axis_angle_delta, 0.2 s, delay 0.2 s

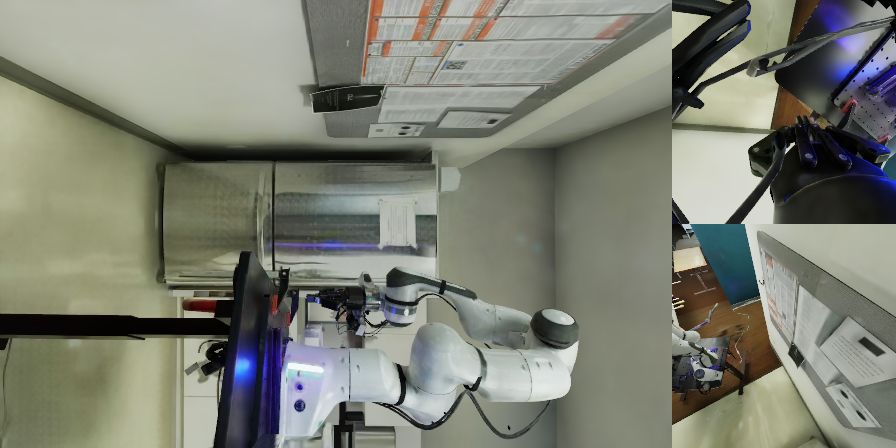R 221 -225 1046, -4 20 -98, -58 79 19, 7. Camera -6 850 1141, 41 -91 -1, 1 -1 100

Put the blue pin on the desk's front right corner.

position: -5.4 -0.3 -2.4; rotation: -0.19 0.28 0.94 2.1; gripper: 0.0
